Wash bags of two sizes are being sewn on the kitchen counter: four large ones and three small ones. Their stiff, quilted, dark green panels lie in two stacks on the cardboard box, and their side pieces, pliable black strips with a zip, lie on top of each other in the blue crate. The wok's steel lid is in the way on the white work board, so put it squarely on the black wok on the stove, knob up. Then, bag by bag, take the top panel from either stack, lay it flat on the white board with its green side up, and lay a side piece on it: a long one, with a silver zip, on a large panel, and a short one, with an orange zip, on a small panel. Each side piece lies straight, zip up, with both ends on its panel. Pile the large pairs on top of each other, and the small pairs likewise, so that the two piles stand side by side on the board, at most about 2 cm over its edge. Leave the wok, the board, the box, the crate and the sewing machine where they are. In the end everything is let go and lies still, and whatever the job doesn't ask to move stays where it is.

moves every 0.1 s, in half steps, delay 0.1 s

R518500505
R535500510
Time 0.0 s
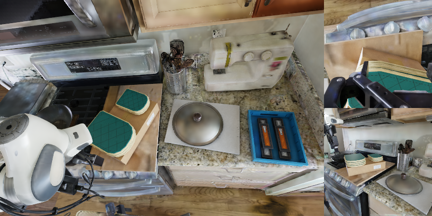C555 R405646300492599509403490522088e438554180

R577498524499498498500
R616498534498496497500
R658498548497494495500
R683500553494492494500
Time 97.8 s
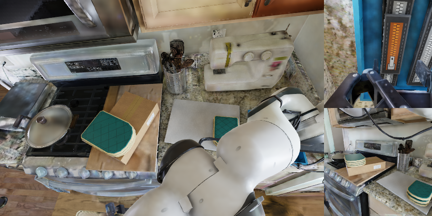C555 R606690331503598520401500516060e502590266

hold
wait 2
R500516500
R500532500500502500500
R500550500
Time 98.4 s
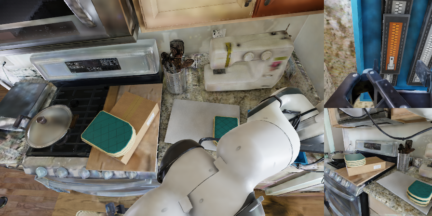C555 R606690331502598520401499516060e502590266

R501564502
R505558504
R508550505
R509528506504502495500
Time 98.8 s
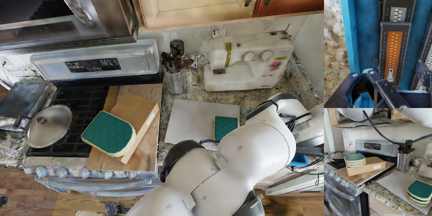C555 R605699330501598518401498517060e503593267

R510512505504502495500
R510500505505502497500
R509498506
R508498505
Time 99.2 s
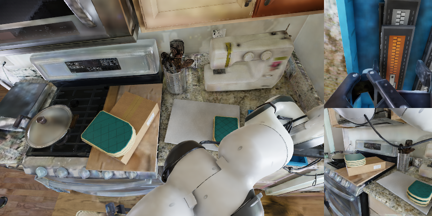C555 R605701330502598518401499517060e504595267

R508498505
R505500504
R503500505
R501502504
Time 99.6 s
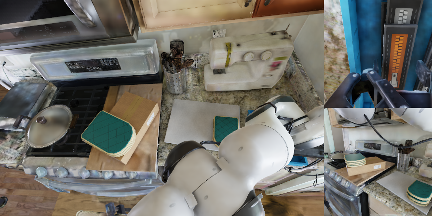C555 R606701330503598519402500518060e504595267

hold
hold
hold
hold
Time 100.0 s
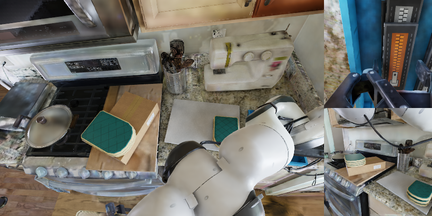C555 R606701331503598520402499518060e504595267

hold
hold
R499498498499498498462
R499498498499498498462
R499500498499498498465
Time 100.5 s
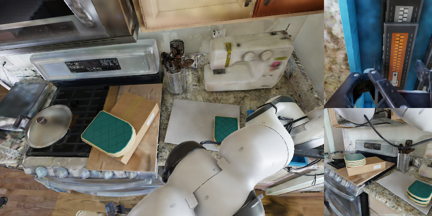C555 R606701331503598520402499519053e504595267

R497500499500498500474
R497500499500500500481
R497500499500500500481
R497500499500500500481
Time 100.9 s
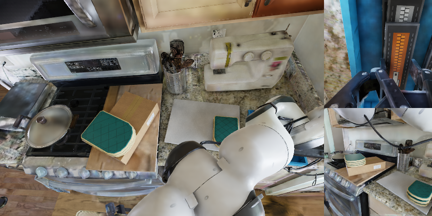C555 R607701331503598520402500518041e504595267

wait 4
R497482499
R497464499
R496422498
R496384498
R467356497
R436342497496500505490
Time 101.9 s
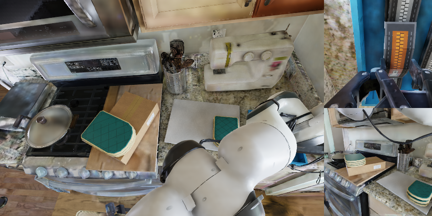C555 R608692333505597522402501517041e502591266

R381384501493502504490
R337430503492504505490
R304472504489504505490
R295494500489506502490
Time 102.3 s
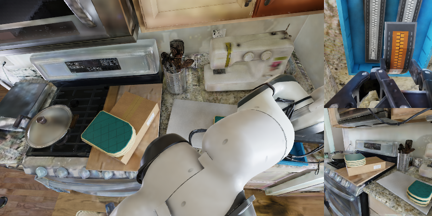C555 R594676338503597524401499516041e493576264

R295498497490506499490
R298494493492506498490
R317494490492506498490
R336498490494504499490
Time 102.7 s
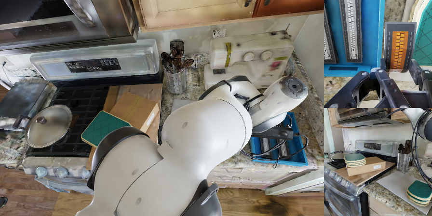C555 R565677344502597522401499516041e479563263

R377502487494504499490
R412504486496504498490
R454500485496504498490
R481494486496504498490
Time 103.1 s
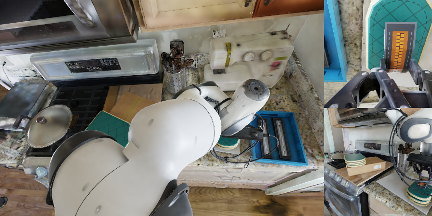C555 R545679344502598522401498516041e470557261

R498490487496504498490
R505488492496504498490
R506488494495504496490
R506488494495504496490
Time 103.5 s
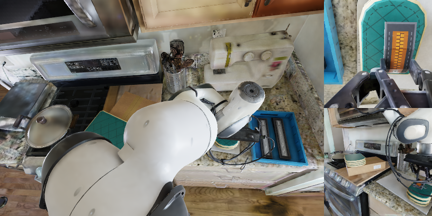C555 R543679344502598521401498517041e469556260

R504490495
R502494496
hold
hold
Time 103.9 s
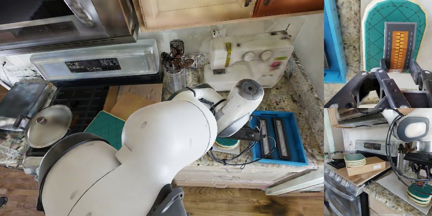C555 R544678343504598520402500518041e468555259

hold
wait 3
R501514497501502502490
R500528493501506502490
R501548494
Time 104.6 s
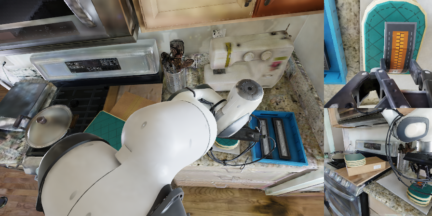C555 R544679342504598519402500519041e468555259

R504564499
R506566506
R507560510
R507542514
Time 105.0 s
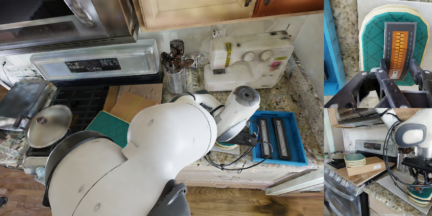C555 R543685340504598518402500520041e469556261

R505526516
R506512517
R506508517
R508506516
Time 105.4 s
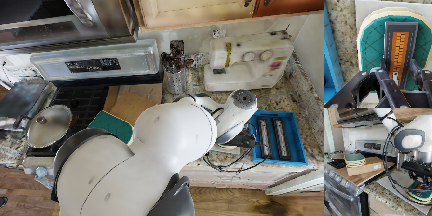C555 R543689340504598517402501521041e470558262

R508506516
R507508514504500499519
R507508510503498501519
R505506508500498500519
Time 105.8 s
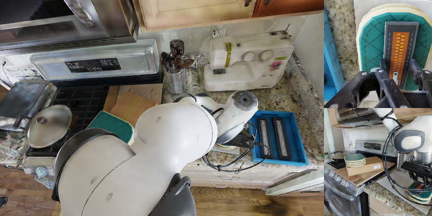C555 R543689341504598519402500522045e471558263

R504502507500498500512
R504500502
hold
hold
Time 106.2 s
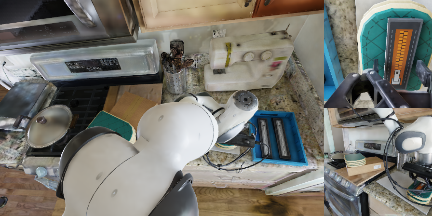C555 R544690342504598520402500521060e472559263

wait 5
R496480498
R496462498
R490420499
R481384496
R433374496502504506500
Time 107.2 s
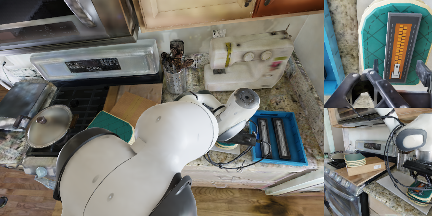C555 R544685344504598521402499520060e470558262

R387380495504508509500
R341406494506510513500
R313430491508512516500
R297444489509514518500
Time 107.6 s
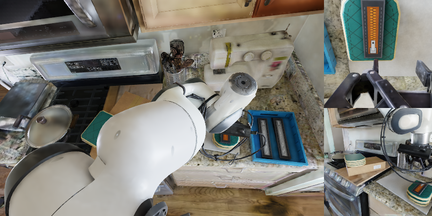C555 R532669347500597525402494521060e462550253

R296448487510514520500
R300448487511516517500
R306448488513516516500
R310452488510516515500
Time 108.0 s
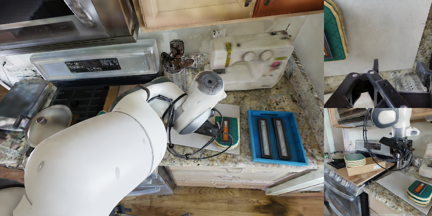C555 R503661350491595530405484525060e451545242

R312458489509516513500
R314464490505518511494
R315470491501518509494
R316476493498518508491
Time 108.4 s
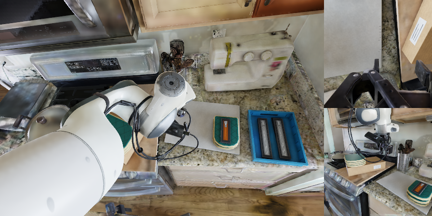C555 R474654351486593534407476528057e443542232

R318480495495518508495
R320486495490516507490
R324492498486516504493
R327496498482516502488
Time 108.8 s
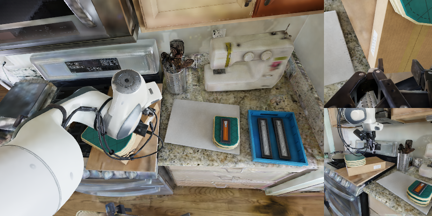C555 R445651353483593533410471534045e437542227

R328498500479514501493
R327496505477514501489
R326498511477514501494
R327506517477514501493
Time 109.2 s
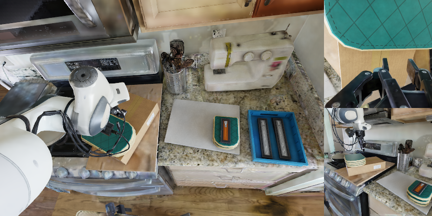C555 R417650353482595526413473541032e434542228

R327512520477514501500
R339518521478512500500
R352522522481510500500
R389520520484510498500
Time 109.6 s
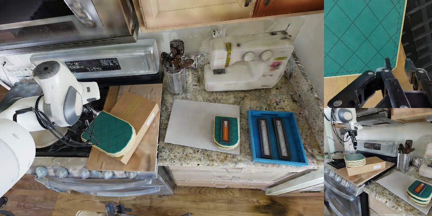C555 R391650354482597518415476546027e433543236

R419518519487508499500
R457514514491508497500
R482510509492506495500
R496508505494506494500
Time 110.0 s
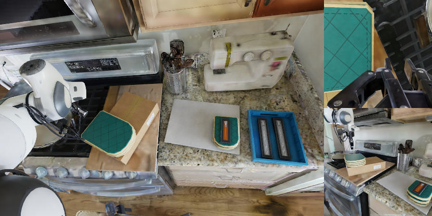C555 R378651356481597514416476549027e433545244

R500506500496504493500
R503504498497504495500
R502504496497504495500
R501504497497504495500
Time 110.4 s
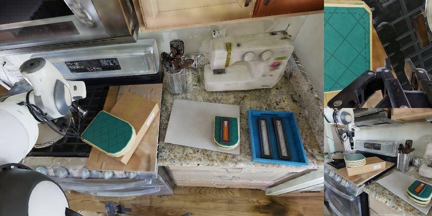C555 R378652357481597513416477550027e433545246

hold
hold
hold
R504500502
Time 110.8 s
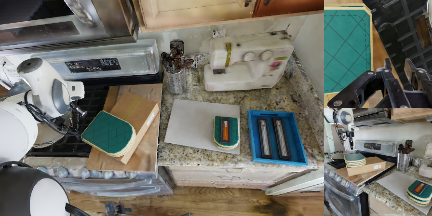C555 R377652356483598512417480551027e433546247

R506500501
hold
hold
hold
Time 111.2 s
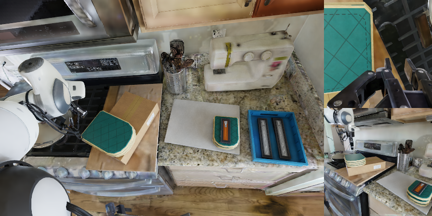C555 R378652357484598512417480552027e433546247

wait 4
R497516499
R494532499
R491552501
R489568502
R492568505
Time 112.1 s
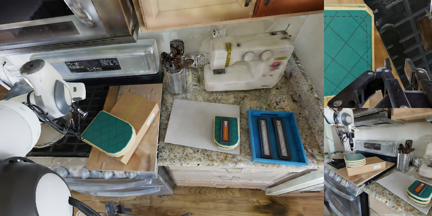C555 R377656356484598511416481551027e433546249

R493560504
R508538497
R523520487506502501500
R538508478506502501500
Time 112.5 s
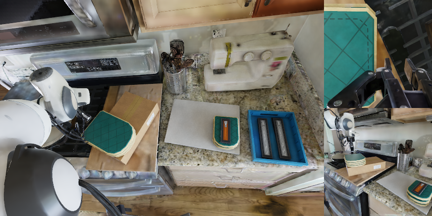C555 R377664356484598510416481551027e434548253

R549500468506502501500
R553496463507502503500
R556494461507502503500
R542478470506500501500
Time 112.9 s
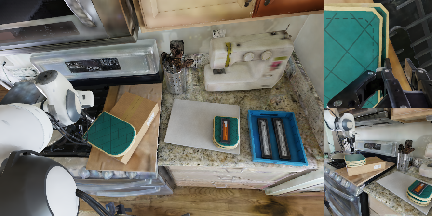C555 R382665353484598510416481551027e434547250

R529462479
R539442475502498511500
R555430467499498520500
R602442448495494537500
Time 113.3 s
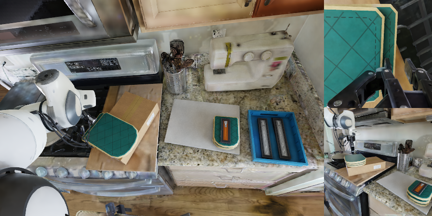C555 R386660351482598510416479551027e434545244

R643460433494492549500
R666476421494490557500
R673486418493488559500
R666488418494488561500
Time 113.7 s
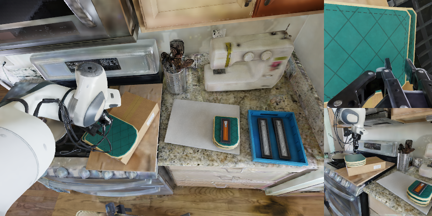C555 R405654343459591503421463549027e436543234

R657488422494488564500
R641494427504494564500
R629500435512500566500
R595516448528510561505
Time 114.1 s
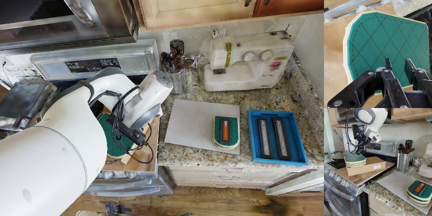C555 R431651330433574496433442546027e443542233

R566528455540520555505
R537536462549528547506
R521536462553534542500
R514534462556538538506
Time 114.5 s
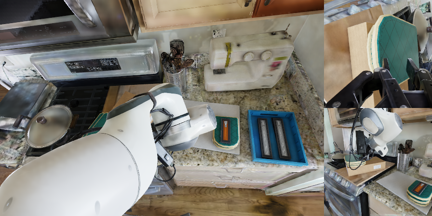C555 R442655323416552513455419538034e449543236

R514534462557540537500
R514534467554538532506
R514536474549538528500
R505540490535530520500
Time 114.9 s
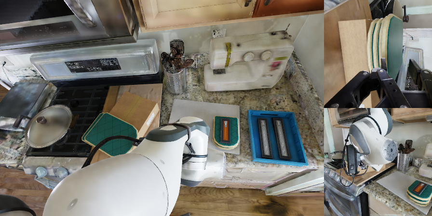C555 R444659317412529538477405520040e454544237

R496542501523522514500
R494532506513514506500
R497520509507510503500
R500510507504508502500
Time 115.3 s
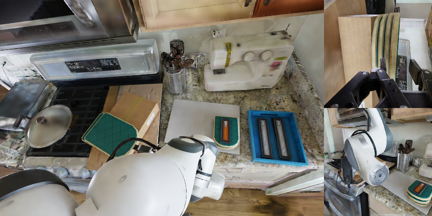C555 R443664315414518547485402510041e459546243

R501504509503508501500
R503504508503506501500
R503506508503506501500
R501506504
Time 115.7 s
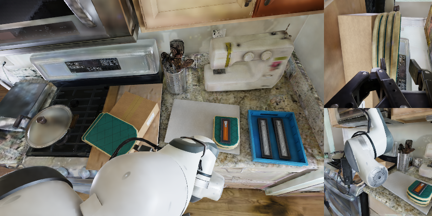C555 R443664316414517549485402510041e459546244

R499508503
R499506498
R501504497
R501502497
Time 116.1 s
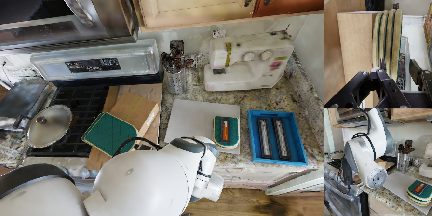C555 R443664317415516550486401509041e460547245

hold
hold
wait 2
R487500506
R474500512501502497500
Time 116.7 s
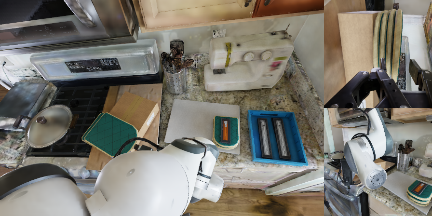C555 R443664317415516550486401509041e460547245

R462500518
R451500520498502497500
R448500519
R450498518498502497500
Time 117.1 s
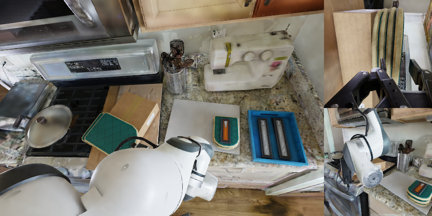C555 R439665319416516552487401509041e459547245

R464478511499502496490
R478460507499500496490
R489444502499500496482
R496436501498500497490
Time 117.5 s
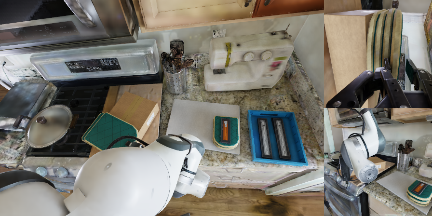C555 R434663321416516552486401508030e456545243

R494450499496500498471
R492466495494500499479
R493482493494498499480
R491492494494498502485
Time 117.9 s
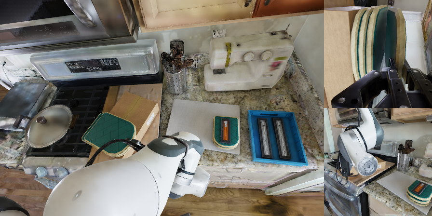C555 R434657322417516554485401507015e452543237

R492494495494498502485
R492494495494498502485
R495494496
R496492498
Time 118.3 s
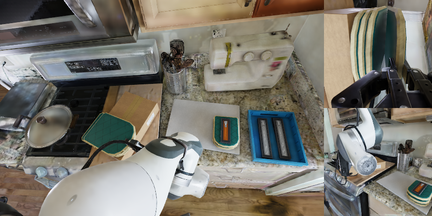C555 R433657322417517553486401509015e451543236

R501494497
R502496496
R508482495501500502490
R513468494503500505490
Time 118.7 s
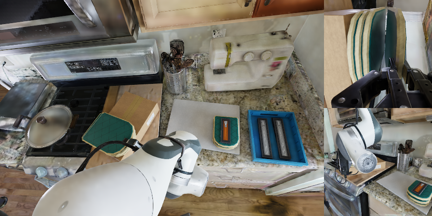C555 R433656322417517553486401510015e450543234

R549460506508512509490
R583456517510522512490
R611468528510542512490
R628480536509558511490
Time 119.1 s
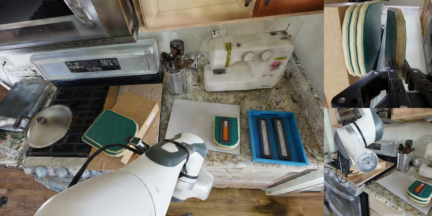C555 R440652323420515558488401509015e450542231

R627490541508570509490
R618502538505574504490
R609508532503576501490
R606510527502576496490
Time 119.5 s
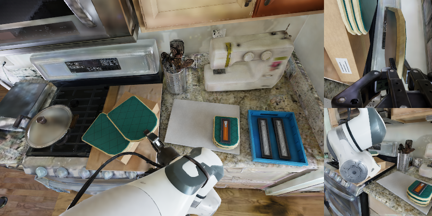C555 R458651329442511581496401511015e450542228

R605514522501576494490
R603518523500576493490
R600536525497574492490
R602552529493572493490
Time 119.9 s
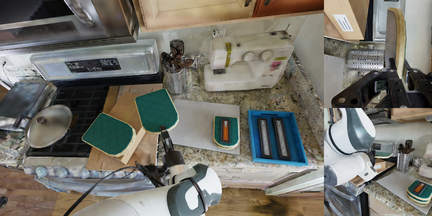C555 R475652333479511597501401511015e447542225

R601594527488564493490
R602630529484556494490
R590656528480540494490
R577668531480528494490
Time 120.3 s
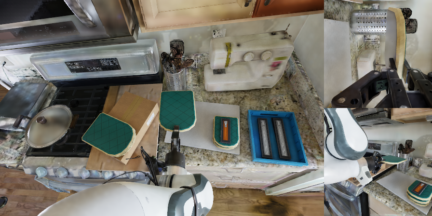C555 R488660335511515598506401514015e449543231

R560646533482518495490
R546624530487512494490
R529586526491508494490
R519556521495504492490
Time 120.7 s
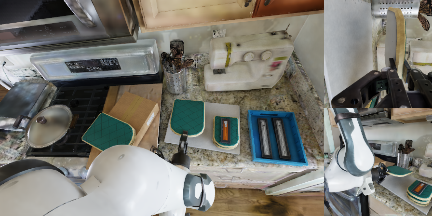C555 R496678336520523595509403521015e458548249

R511534517497502492490
R509520513499502491490
R508516512499502491490
R507516510499502491490
